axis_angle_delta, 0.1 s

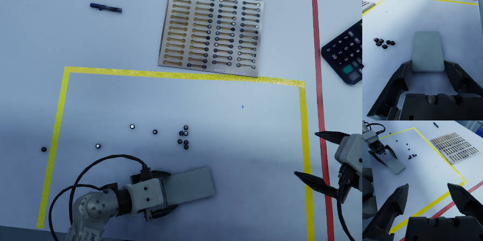R 243 -230 131, 39 68 -62, 86 -51 -1, 79. L 176 31 9, 22 -79 -58, -96 -27 0, 62. Camera 159 2 691, 25 1 -97, 3 -100 -1

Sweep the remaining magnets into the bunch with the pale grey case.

right rotation: -0.50 -0.53 -0.69 0.1; gripper: 8.0
left position: 0.0 0.2 0.2; rotation: 0.44 -0.29 0.85 0.2; gripper: 2.1
